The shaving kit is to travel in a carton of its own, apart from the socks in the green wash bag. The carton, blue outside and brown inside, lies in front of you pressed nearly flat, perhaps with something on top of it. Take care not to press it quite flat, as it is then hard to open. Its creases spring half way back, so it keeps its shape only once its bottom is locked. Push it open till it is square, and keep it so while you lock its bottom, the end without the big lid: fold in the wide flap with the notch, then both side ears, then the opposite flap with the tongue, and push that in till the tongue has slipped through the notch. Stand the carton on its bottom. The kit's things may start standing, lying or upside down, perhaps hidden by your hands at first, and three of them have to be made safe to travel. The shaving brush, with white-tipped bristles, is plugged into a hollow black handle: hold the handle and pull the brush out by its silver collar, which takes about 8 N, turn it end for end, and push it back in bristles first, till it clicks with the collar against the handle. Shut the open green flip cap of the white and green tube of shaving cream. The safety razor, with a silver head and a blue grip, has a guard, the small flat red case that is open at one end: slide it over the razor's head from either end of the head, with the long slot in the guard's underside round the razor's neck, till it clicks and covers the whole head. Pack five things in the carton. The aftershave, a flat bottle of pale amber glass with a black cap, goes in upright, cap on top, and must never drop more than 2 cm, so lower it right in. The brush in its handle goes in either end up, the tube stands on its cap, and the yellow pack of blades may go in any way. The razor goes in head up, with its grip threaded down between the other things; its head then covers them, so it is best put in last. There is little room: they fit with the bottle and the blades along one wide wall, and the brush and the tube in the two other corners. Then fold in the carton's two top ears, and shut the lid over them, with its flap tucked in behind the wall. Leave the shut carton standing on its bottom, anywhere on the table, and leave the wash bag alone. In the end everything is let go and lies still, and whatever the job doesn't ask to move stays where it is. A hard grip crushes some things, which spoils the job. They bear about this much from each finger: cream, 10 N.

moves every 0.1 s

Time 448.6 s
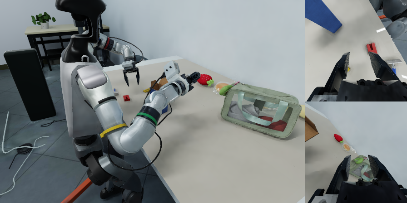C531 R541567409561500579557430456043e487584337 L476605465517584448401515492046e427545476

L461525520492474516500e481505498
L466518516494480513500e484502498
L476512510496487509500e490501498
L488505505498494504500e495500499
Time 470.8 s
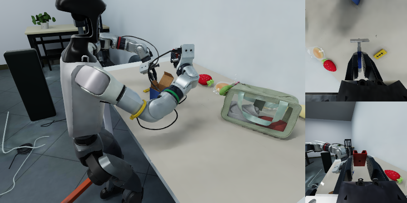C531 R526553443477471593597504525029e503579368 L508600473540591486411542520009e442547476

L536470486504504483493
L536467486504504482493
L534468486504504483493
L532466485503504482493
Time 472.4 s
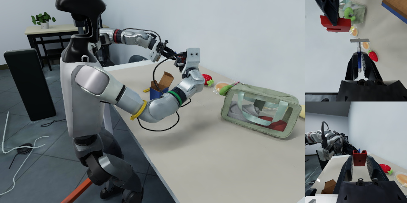C531 R533557439483478596598504518029e504578366 L531562455588546488460586532009e444542474

R506509504497503499490 L504471487500502489493
R501506511498502499490 L504472488500502489493
R499507514498503499490 L504471487501502489493
R499506512498503499490 L504474489501502490493
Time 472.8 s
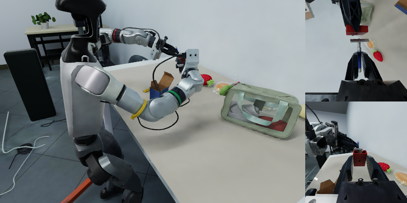C531 R533560442485480597599503516029e504578368 L532556453591539488467589533009e444542474

R499504509 L503476489501502491493
R498504508 L503479490500502492493
R498503508 L503479489500502492493
R499503508499501499490 L503479490500502492493
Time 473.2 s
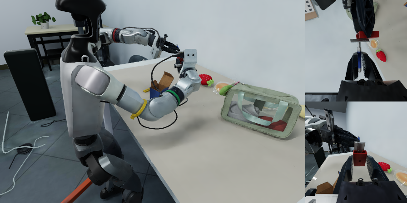C531 R532561445486481597599503515029e503578369 L533553452593534488471590533009e444541474

R500503508 L502478490501502492493
R500502506 L502481489501503493493
R500501503 L502484489501503494493
L501486489500504495493
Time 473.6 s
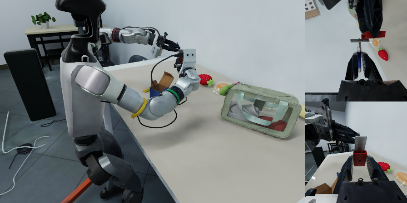C531 R532561446486482597599502514029e503578370 L533551452595531490474591533009e444541474

L501487489500504496493
L501488489500504496493
L501489490500503497493
L500491491500503497493
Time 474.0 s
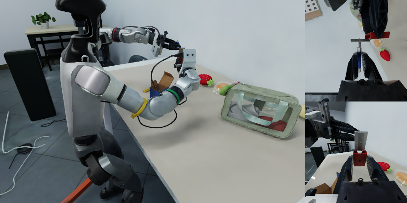C531 R532561446486482597599502514029e503578370 L533549450595529487477591533009e444541474

L500494494
L500497502
L501498504
L501499504
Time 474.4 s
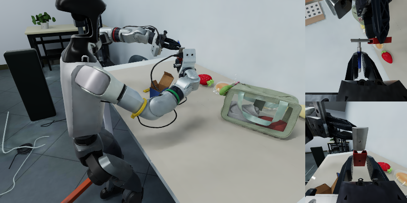C531 R532561447486482597599502514029e503578370 L533548448595528485478592534009e445541474

L500499503
hold
hold
hold
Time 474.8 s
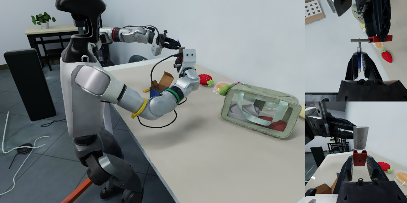C531 R532561447486482597599502514029e503578370 L533548449595527486478592533009e445541474

hold
L500501500499499500493
L500502500498498499493
L500503501496497499493
L500505500495498498493
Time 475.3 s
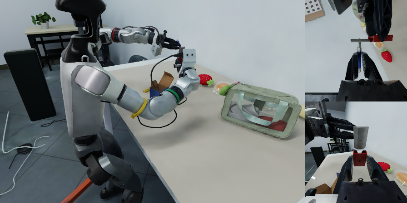C531 R532561447486482597599502514029e503578370 L533548450596526488479593531009e445541474

L500507500496499499493
L500509500
L500509501
L500510502
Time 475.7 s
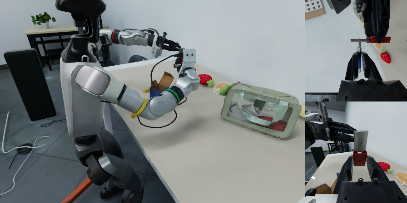C531 R532561447486482597599502514029e503578370 L533550450596524488480594528009e444543474

L500512503
L499513503
L499517505
L499517505
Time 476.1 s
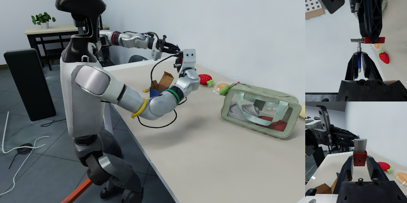C531 R532561447486482597599502514029e503578370 L533554451596524488480594528009e444544475

L499513504
L499511503
L499512504
L499515505
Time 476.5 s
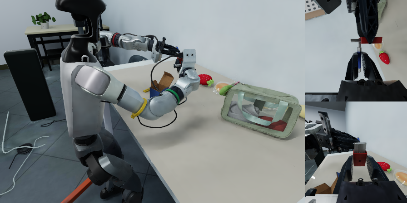C531 R532562447486483598599502514029e503578370 L533555451597522487482594528009e443545475

L499517505
L499517506500499503493
L499514505
L499512505
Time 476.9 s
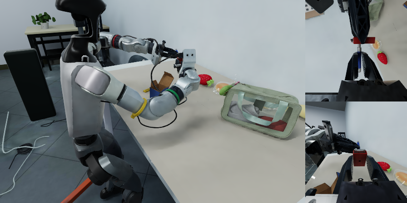C531 R532562447486483598599502514029e503578370 L533559452596523488481594528009e443546475

L500510504
L500507503
L500507502
L499507503
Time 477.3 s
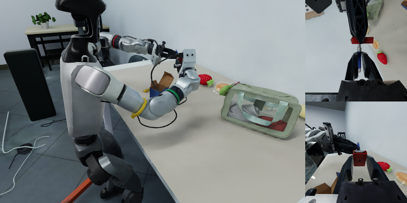C531 R532562447487483598599502514029e503578370 L533559453596524487481594528009e443546475

L499507503
L500505502
L500502501
L500502501
L500502501
L500502501
hold
L500501501500500500523
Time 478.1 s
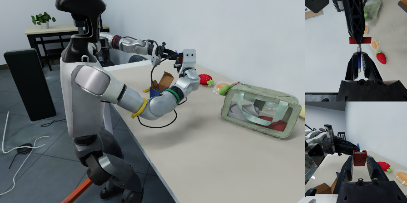C531 R532562447487483598599502514029e503578370 L533561453596525488480594528011e443547475

L500501501500500500523
L500500499500500500517
L500495497
L500496497
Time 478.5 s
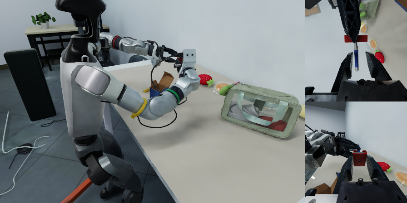C531 R532562447487483598599502514029e503578370 L533562454596526490478593528030e443547475

L500496496
L500496497
L500497498
L500498499
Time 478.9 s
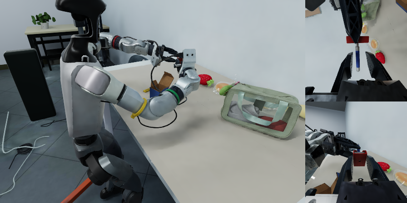C531 R532561447487483598599502514029e503578370 L533561454596525489479594528030e442546476

L493498500
L487497501
L474493503
L466494503
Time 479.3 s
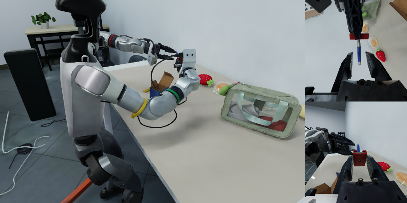C531 R532561447487483598599502514029e503578370 L527558455597524490480593529030e438545476

L473496501
L487506496500503504509
L498515498501503507509
L500520504503502509506
